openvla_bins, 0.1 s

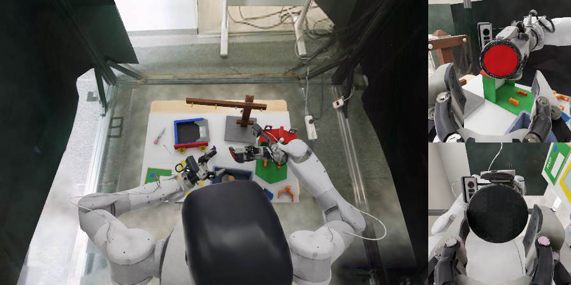R 92 49 1049, -100 3 8, 8 36 93, 66. L 25 73 1037, 84 -53 -13, 46 82 -35, 84. Camera 1239, -1 -39 -92

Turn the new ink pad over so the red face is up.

127 128 126 126 124 130 52 129 128 129 128 128 128 170
